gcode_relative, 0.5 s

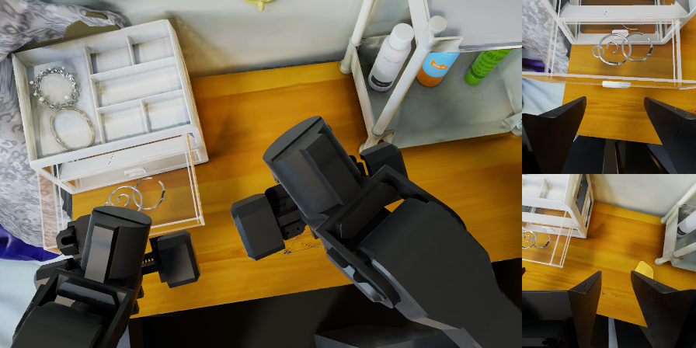R 285 -92 212, 51 10 -85, 21 -98 1, 34. L 259 146 112, 46 3 -89, 6 -100 0, 69. Camera 146 -14 754, 29 -5 -96, -19 -98 0

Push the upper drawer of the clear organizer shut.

T1 G91 G1 X0.0 Y0.0 Z0.0 A0.0 B0.0 C0.0 S34.1
T2 G91 G1 X26.4 Y1.3 Z-0.7 A0.0 B0.0 C0.0 S70.1
